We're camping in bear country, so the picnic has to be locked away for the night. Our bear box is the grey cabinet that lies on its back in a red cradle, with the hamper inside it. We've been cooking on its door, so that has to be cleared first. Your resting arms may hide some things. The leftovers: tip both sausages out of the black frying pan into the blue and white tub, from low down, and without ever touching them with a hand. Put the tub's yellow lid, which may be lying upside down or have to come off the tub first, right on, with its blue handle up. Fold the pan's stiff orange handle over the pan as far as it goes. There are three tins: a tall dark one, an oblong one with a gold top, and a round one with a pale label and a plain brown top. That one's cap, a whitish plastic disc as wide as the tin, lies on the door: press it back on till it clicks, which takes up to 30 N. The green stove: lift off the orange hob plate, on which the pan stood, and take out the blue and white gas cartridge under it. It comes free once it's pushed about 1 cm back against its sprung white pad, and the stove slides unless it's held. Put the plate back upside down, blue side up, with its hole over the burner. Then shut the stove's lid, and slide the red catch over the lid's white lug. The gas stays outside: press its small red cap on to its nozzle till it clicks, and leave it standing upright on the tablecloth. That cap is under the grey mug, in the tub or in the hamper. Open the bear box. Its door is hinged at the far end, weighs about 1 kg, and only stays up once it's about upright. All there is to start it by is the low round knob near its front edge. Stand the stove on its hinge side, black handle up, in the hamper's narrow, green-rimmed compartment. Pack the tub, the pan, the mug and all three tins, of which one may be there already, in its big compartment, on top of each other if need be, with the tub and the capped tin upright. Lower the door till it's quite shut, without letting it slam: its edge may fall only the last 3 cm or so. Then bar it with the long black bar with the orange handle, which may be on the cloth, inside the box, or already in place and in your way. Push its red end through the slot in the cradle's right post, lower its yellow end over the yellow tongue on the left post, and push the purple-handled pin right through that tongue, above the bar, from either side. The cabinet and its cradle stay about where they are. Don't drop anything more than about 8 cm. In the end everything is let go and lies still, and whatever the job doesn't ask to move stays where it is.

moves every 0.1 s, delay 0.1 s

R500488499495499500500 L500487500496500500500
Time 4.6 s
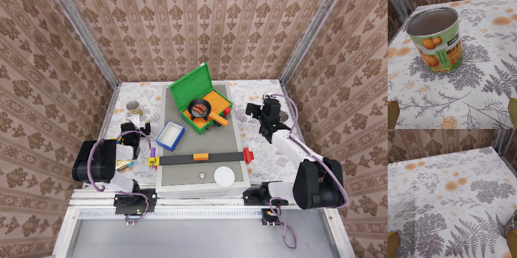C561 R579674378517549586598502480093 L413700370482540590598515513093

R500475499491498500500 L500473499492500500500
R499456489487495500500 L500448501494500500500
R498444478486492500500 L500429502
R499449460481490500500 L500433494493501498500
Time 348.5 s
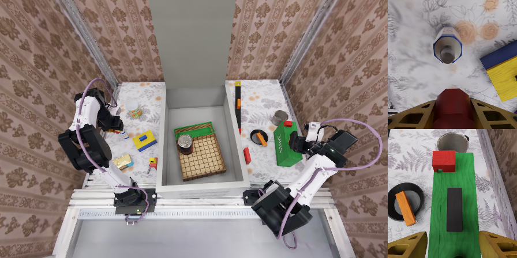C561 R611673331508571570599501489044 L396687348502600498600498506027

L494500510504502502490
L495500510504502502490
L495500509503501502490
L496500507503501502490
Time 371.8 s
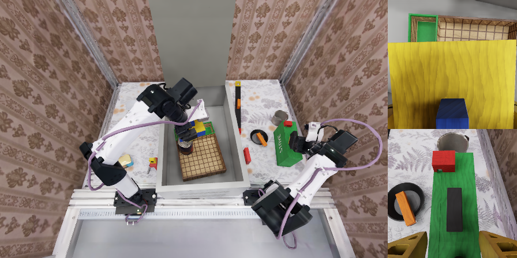C561 R611673331508571570599501489044 L493651330532594514530504405074

L532503505504502492490
L536512503503503492490
L529512503502503494490
L526518504501503495490
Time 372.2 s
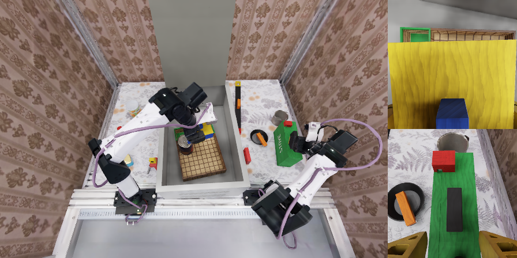C561 R611673331508571570599501489044 L501656330534593512527503404074

L525521505501503494490
L526525503501503494490
L525519502501503494490
L523515502502503494490
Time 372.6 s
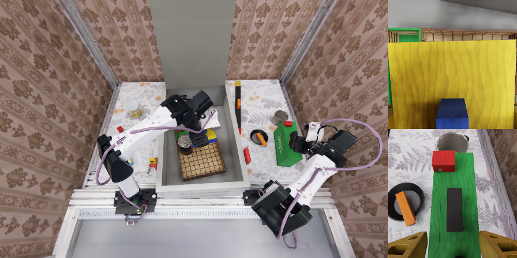C561 R611673331508571570599501489044 L504666330531595509524501403074

L521510503502503493490
L518510503502502493490
L517509502501502494490
L516507502501502494490
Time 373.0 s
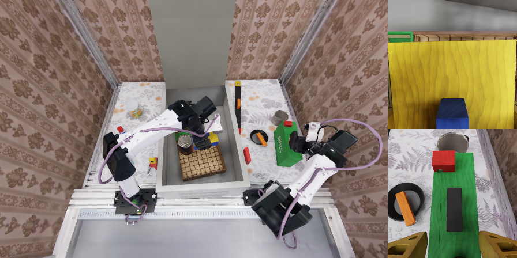C561 R611673331508571570599501489044 L507673330530595508523501403074

L515501501501502494490
L513500501501502494490
L512500500501502494490
L511502500501502494490
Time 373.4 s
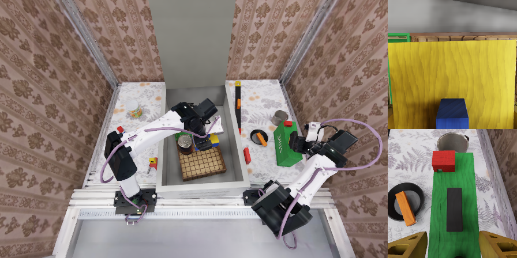C561 R611673331508571570599501489044 L508676331530595508523501403074

L511503499501502495490
L512501500501502494490
L512498500501502494490
L512496500501502494490
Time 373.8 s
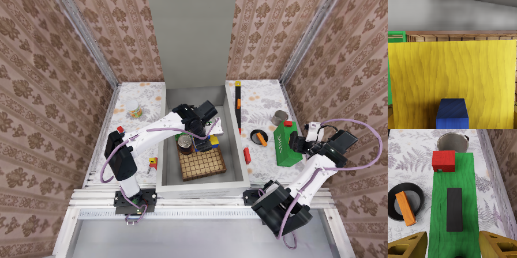C561 R611673331508571570599501489044 L508679331530595507523500403074

L511494500501502494490
L511494500501502494490
L510494499501502494490
L510494499501502494490
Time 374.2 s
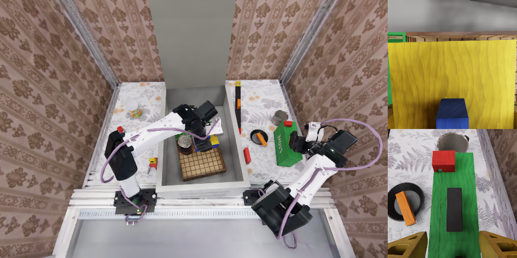C561 R611673331508571570599501489044 L508679331530595508523501403074

L509494499500502495490
L507494499500501496490
L504494500
L502495500
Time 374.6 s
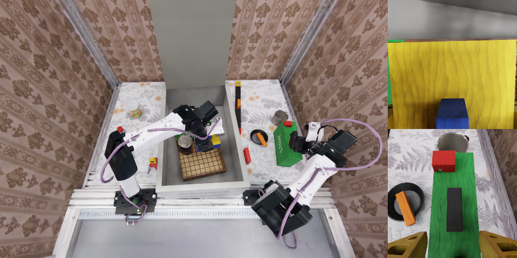C561 R611673331508571570599501489044 L510679331533594507522499402074

L501496500
L500496501
L500496500
L500496501
L500496501
L500496501
L500496501
L500496500
L500497500
L500496500
L500499501
L500501501502500499490
L499505500
L499508500
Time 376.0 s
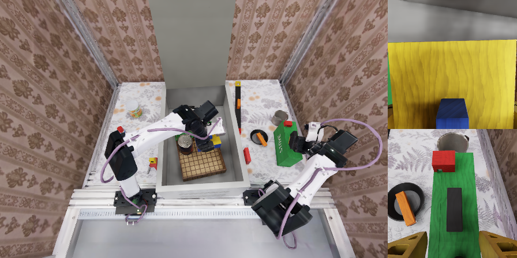C561 R611673331508571570599501489044 L511679331534594507522499402074

L497513499
L496515499
L497516499
L498516500
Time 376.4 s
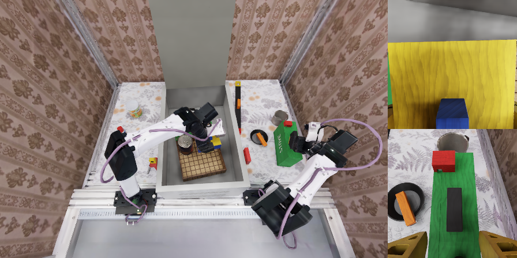C561 R611673331508571570599501489044 L511682331535594507521499402074

L498517500
L498519500
L498520500
L498520500
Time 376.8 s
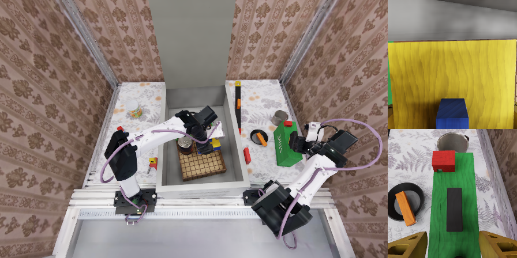C561 R611673331508571570599501489044 L511687330535594507521499402074

L498520501
L498521501
L498523501
L498524501
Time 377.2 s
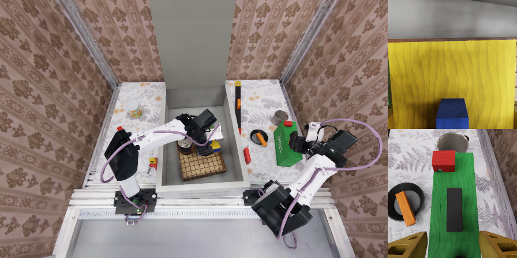C561 R611673331508571570599501489044 L511692330536593508521500402074

L498525501
L498527500
L497529500
L497530500
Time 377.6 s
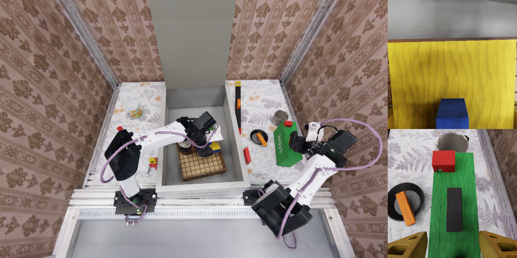C561 R611673331508571570599501489044 L512695331537592509521501402074

L496528500
L497527500499499503490
L496529499498499504490
L495531499498500505490
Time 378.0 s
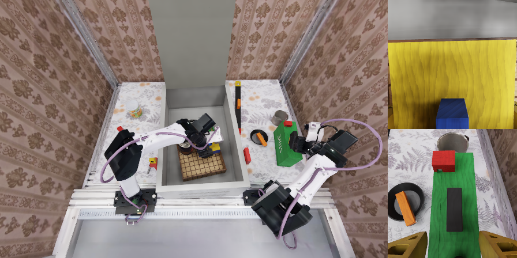C561 R611673331508571570599501489044 L512697331538592510521501402074

L495529499498500505490
L495528499498500504490
L495527499498499504490
L494526499498499504490
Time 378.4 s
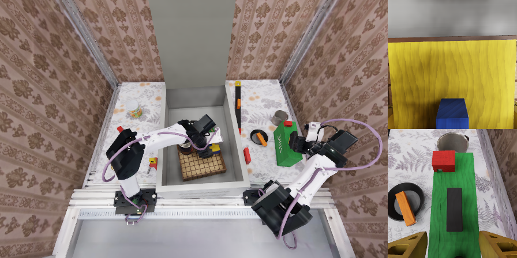C561 R611673331508571570599501489044 L512700331538592509521501402074

L495525499498499504490
L495523499498500504490
L494522499499500504490
L494522499499500504490
L494522499498499504490
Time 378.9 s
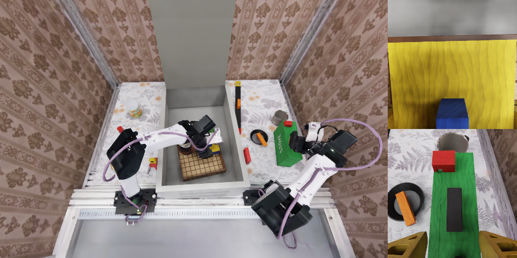C561 R611673331508571570599501489044 L512701331538592509521501402074

L495519499498499504490
L495512499499499503490
L497504500
L497500501
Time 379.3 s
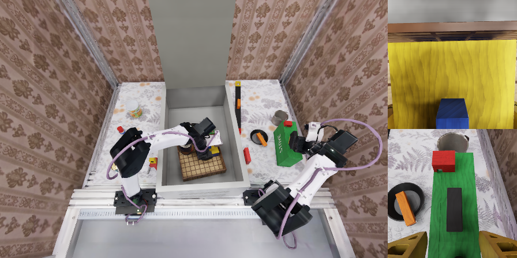C561 R611673331508571570599501489044 L511706330535593507521499402074

L497500501
L497500501
L498501501
L498501500
L498500500
L498500500
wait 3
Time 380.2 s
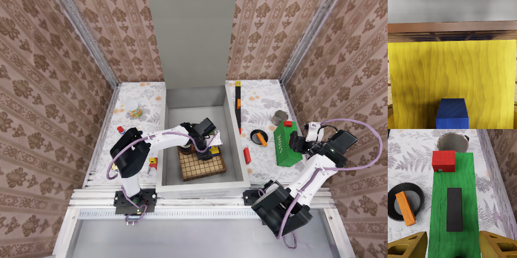C561 R611673331508571570599501489044 L511706330535593508521500402074

hold
L499500499500500500520
L499500499500500500520
L499500499500500500517
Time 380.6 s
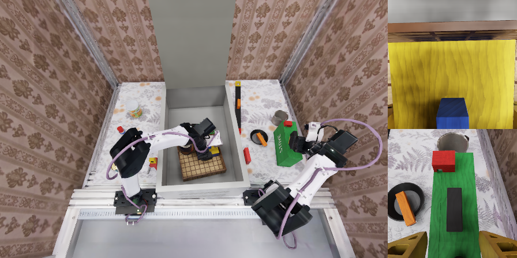C561 R611673331508571570599501489044 L511707330534594508521500402083

L502496501
L502495501
L502495501
L503491501500500500500
L502487501499500501500
L502479502
L500475501
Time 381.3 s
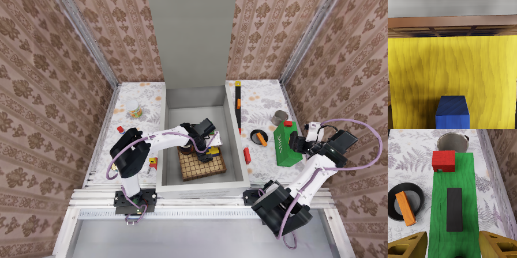C561 R611673331508571570599501489044 L511706331534594508521501402092

L497468498497499503500
L495460496497498503500
L485451506497491501500
L474447515498484500500
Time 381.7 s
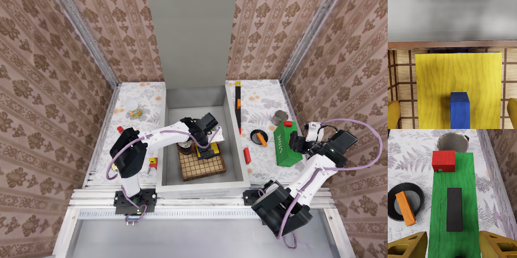C561 R611673331508571570599501489044 L513697332535593509522501403092

L464447525497478500500
L459448531497475501500
L459451531496474501500
L459453528496474501500
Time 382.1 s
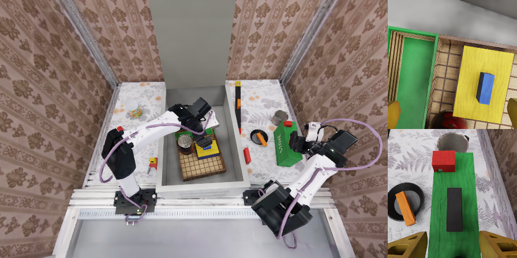C561 R611673331508571570599501489044 L506681342536592516542500409092

L458453525496473501500
L458453524496473500500
L458458520496473500500
L458466516495472500500
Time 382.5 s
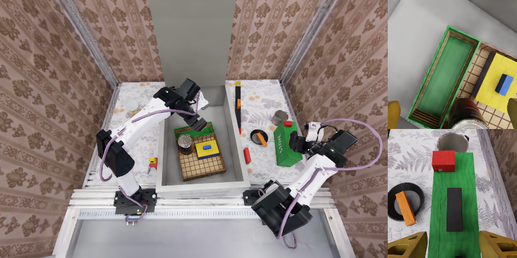C561 R611673331508571570599501489044 L496664353534590526564498423092

L458477509494472501496
L458482506493472500500
L458486502493472500500
L457484499495472499500
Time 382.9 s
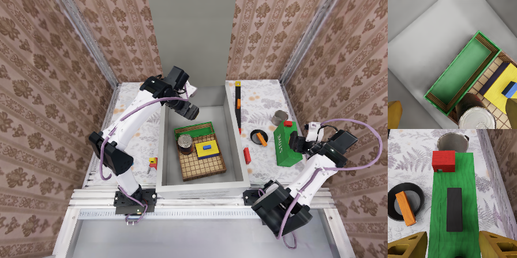C561 R611673331508571570599501489044 L485656359528590532582495443089

L458484495496472499500
L457482492497472498500
L456485489497472498500
L456490487496472498500
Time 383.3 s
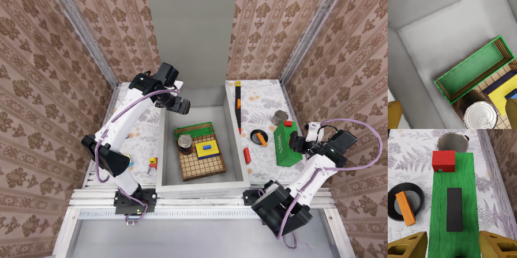C561 R611673331508571570599501489044 L474652360521591536594491467089

L456497484494472499500
L457502482493472500500
L468504485494479501500
L470505485494481500495
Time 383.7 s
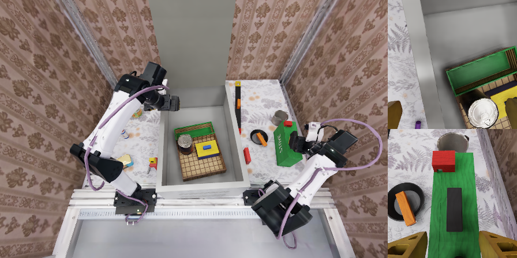C561 R611673331508571570599501489044 L463649357515591539599487492089

L472505486495482500495
L471506486495482500500
L477504488496486501500
L481504489496488501500
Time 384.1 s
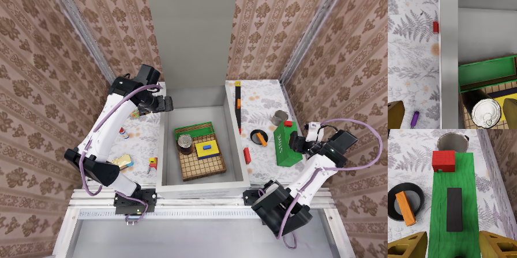C561 R611673331508571570599501489044 L457650355511592539599485508084

L482505489496490502500
L481505488495491502500
L481504488496491502500
L481504488496491502500
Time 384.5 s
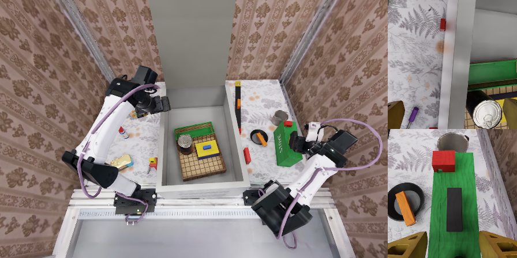C561 R611673331508571570599501489044 L454650354508592538597484516084

L482505488496491502500
L483504489496492502500
L486504490496494502500
L488504491497496502500
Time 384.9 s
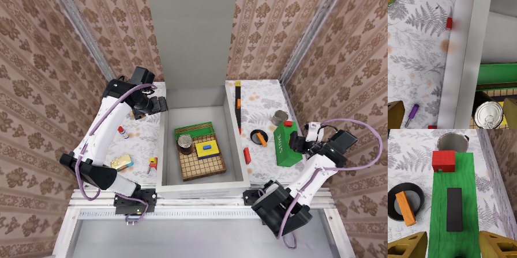C561 R611673331508571570599501489044 L452650353507592538596484522084

L490503491497497503500
L491503491497498503500
L491502493497498503500
L491502493497498503500
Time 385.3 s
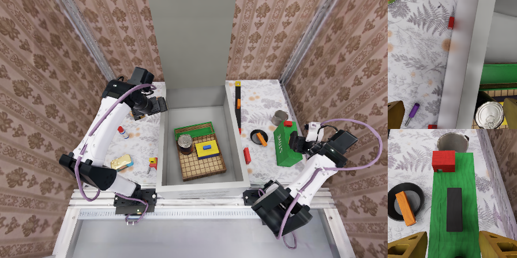C561 R611673331508571570599501489044 L451651352506592538596484524084

L492502493498498502500
L494501495
L497500496
hold
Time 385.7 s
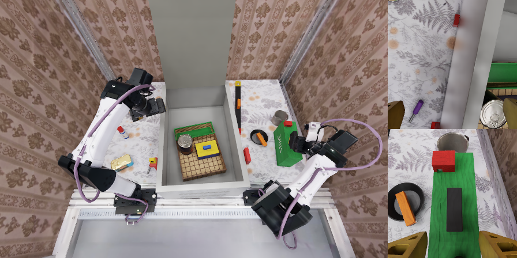C561 R611673331508571570599501489044 L449651351504593536596486525084

hold
hold
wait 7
L492504497499492499500
L483507493498483497500
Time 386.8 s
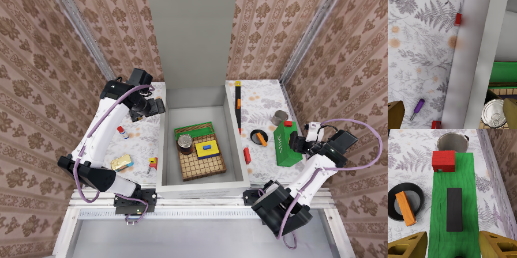C561 R611673331508571570599501489044 L449651350504593536596486526084

L475510488497477496500
L471508486498473495500
L473508484498473495500
L474511484498473495500
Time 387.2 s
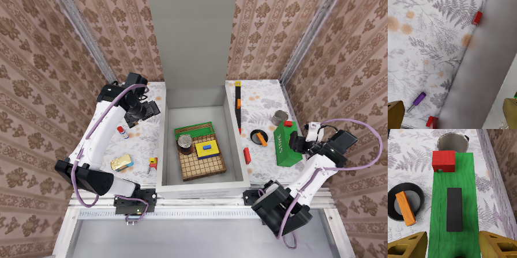C561 R611673331508571570599501489044 L441655347499595532587485547084

L476514484498474495500
L477516484498474495500
L479516485498474495500
L480516487499474495500
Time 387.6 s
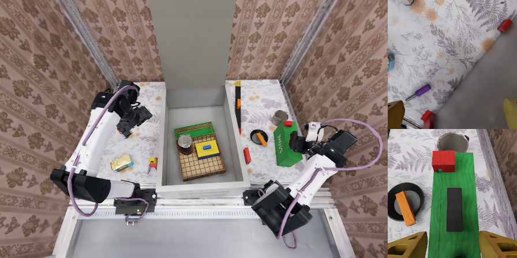C561 R611673331508571570599501489044 L433661340495596526571485569084

L481517488500475495500
L481518489500475495500
L482517490501475494500
L482517491501475494500
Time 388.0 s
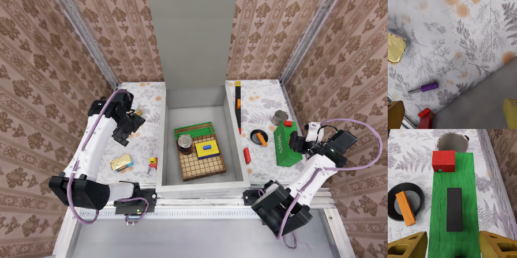C561 R611673331508571570599501489044 L426667334492598519549488586084

L483518490501475494500
L485519490501476493500
L485519490501476493495
L486519491501476493495
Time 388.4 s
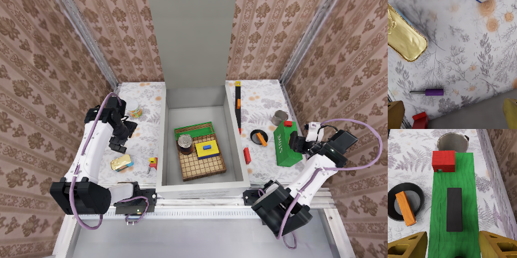C561 R611673331508571570599501489044 L419674328490599513524490597083

L486519491501476493500
L486519490501476492500
L486519490501476492500
L486519490501476493500
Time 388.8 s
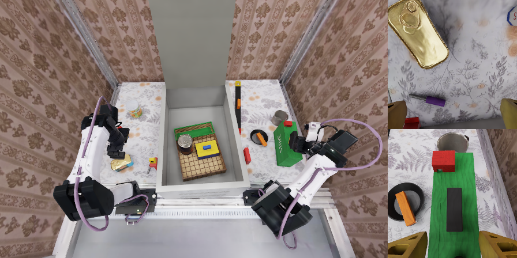C561 R611673331508571570599501489044 L412681323491599508497492600080

L486520490501477493500
L487519491501478493500
L492513496502484495500
L494511498502487495500
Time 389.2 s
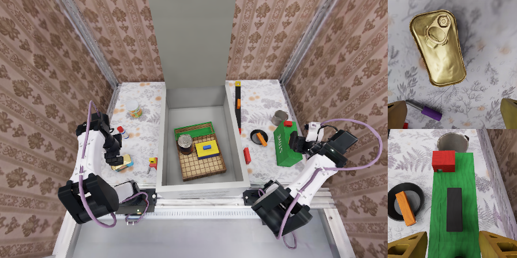C561 R611673331508571570599501489044 L406687318494600503471496596080

L495510499502489495500
L494511497501489495500
L496510498501491496500
L499509500501493496500
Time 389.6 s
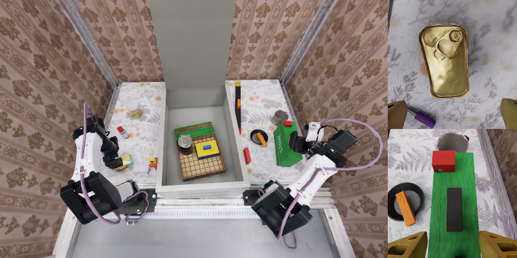C561 R611673331508571570599501489044 L402690316496600502459496591080

L500508501500494496500
L499508500500494496500
L499509499500494495500
L498511498499494495500
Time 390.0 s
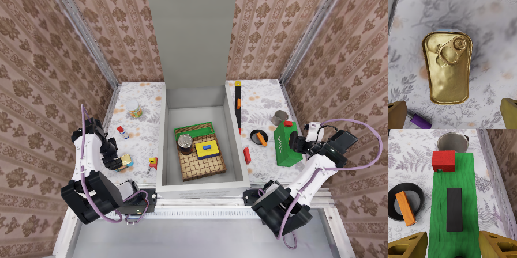C561 R611673331508571570599501489044 L401691315496600502453496588080

L500510499499495495500
L502508502499497496500
L503506503500499496500
L503505503500499496500
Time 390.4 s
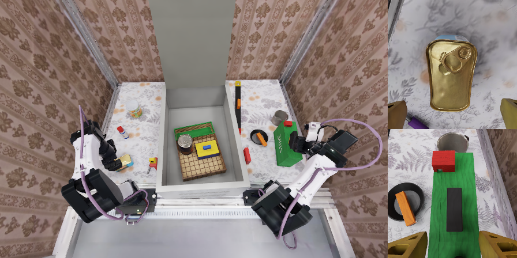C561 R611673331508571570599501489044 L400693314497600501449498586080

L504505503500500496500
L504505503500500496500
L503504502500500497500
L502503501
